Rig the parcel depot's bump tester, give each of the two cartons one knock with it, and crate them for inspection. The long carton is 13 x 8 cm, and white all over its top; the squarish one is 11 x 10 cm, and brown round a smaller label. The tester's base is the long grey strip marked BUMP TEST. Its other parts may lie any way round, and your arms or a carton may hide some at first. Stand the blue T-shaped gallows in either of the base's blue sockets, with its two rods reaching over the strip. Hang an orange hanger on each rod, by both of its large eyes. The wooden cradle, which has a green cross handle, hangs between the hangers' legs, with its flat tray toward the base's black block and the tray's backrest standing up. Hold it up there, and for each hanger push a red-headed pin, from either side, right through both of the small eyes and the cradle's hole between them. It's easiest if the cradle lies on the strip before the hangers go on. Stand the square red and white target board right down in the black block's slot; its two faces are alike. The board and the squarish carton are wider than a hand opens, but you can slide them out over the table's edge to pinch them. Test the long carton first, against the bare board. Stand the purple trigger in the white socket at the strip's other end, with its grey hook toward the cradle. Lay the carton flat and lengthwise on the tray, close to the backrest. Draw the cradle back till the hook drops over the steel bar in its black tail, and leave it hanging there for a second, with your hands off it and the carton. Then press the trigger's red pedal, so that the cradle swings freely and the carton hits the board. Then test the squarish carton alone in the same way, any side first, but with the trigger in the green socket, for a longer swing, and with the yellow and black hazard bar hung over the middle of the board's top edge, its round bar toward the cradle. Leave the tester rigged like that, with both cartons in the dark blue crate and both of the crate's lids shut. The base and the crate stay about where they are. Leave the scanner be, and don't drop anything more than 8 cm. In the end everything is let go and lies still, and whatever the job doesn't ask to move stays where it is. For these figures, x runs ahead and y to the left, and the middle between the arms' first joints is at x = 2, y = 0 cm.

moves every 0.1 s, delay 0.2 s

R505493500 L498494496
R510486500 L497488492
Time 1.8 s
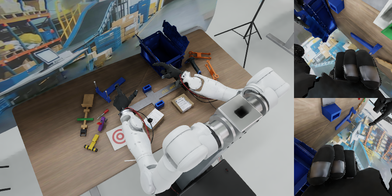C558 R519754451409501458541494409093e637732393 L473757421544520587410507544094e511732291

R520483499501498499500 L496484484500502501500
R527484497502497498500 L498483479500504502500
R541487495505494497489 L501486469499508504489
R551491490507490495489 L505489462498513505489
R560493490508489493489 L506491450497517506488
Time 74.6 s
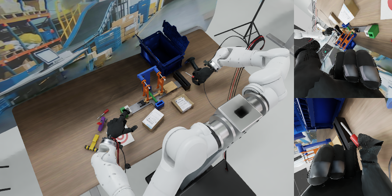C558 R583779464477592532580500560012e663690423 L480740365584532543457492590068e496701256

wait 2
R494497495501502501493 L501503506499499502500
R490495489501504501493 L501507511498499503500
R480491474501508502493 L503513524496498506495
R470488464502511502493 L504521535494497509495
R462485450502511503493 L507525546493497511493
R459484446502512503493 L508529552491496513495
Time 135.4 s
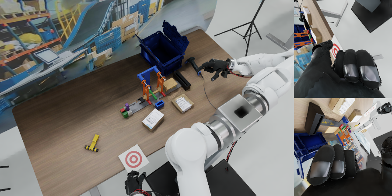C558 R588740439438529427577508437073e679673412 L494781307547533582430571512029e544685238

L501503494505478483500
L498503499506479484500
L498504501506479483500
L498506502506480483500e521515513
L497507503506480483500e523517516
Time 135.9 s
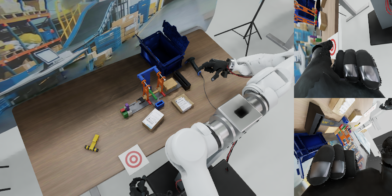C558 R588740439438529427577508437073e679673412 L495782303519512597456590497029e554688241

L494510504506478484500
L495513504506479484500
L496517504506482485500
L497519504505484487500
L497515507503488491500
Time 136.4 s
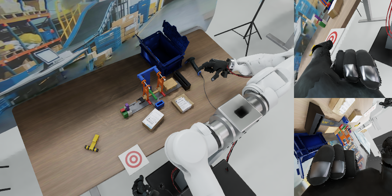C558 R588740439438529427577508437073e679673412 L494786304486502599485599496029e562694247

L497511511502493495500
L495505514502497498500
L495502514
L498500509
L500499505
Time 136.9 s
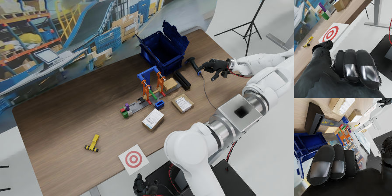C558 R588740439438529427577508437073e679673412 L492793308469500595500600499029e564701251

hold
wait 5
L496501512
L493501523
L493499527
L494499523501499500500
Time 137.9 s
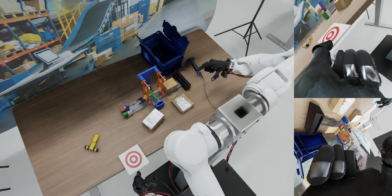C558 R588740439438529427577508437073e679673412 L491794311469501595500600499029e564702252

L495500517
L495499514
L497500507500500500472
L499500503500501500472
hold
